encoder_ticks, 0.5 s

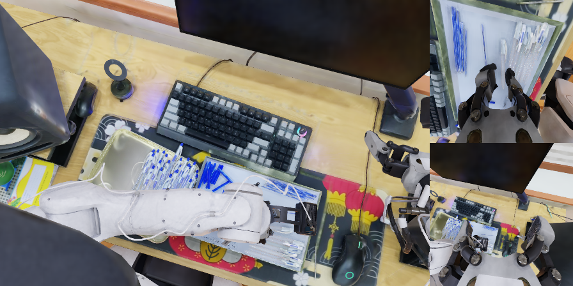R joints -66 -13 103 -122 -6 15 69, 457 -345 406, 78 21 -59, 27 -96 0, 120. L joints 43 -106 -19 -71 58 -6 -76, 291 -221 41, 7 -34 -94, -98 -20 0, 18. Camera 205 -112 958, 25 8 -96, 31 -95 0
1300,1905,3216,665,1978,2216,2835,120,2535,846,1831,1244,2708,1974,1187,18

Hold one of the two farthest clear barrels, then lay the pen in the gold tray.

1300,1905,3216,665,1978,2216,2835,120,2544,846,1838,1265,2717,1972,1211,18
